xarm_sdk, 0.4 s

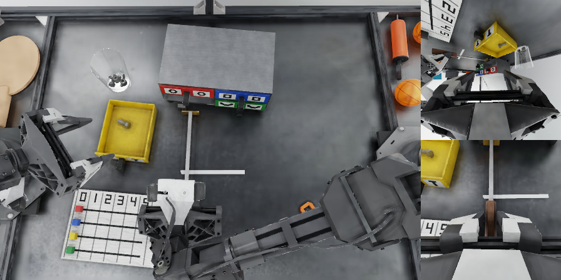R -49 57 39, 66 -2 -75, -2 -100 1, 17. L 40 221 131, 45 -61 -66, 81 58 1, 80. Camera -127 -1 688, 29 1 -96, 0 -100 -1
right.set_servo_cartesian([-49.2, 57.0, 39.2, 178.9, -41.2, -0.4])
right.set_gripper_position(180)
left.set_servo_cartesian([40.1, 221.3, 131.4, 179.0, 48.8, 124.9])
left.set_gripper_position(837)

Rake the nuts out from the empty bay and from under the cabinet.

right.set_servo_cartesian([-42.7, 50.4, 35.2, 178.5, -39.4, -4.2])
right.set_gripper_position(0)
left.set_servo_cartesian([39.9, 221.1, 131.6, 179.1, 48.8, 125.0])
left.set_gripper_position(840)
